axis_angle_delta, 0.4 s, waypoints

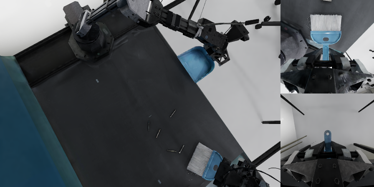R -462 -87 51, -39 0 -92, 2 100 -1, 22. L -177 357 97, 3 -5 -100, -86 -50 0, 24. Camera 11 9 792, -10 -15 -98, -85 53 0

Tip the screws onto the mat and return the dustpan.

right position: -4.6 0.0 -2.3; rotation: 0.03 -0.96 0.26 4.9; gripper: 0.0
left rotation: -0.09 0.99 -0.06 0.1; gripper: 0.0
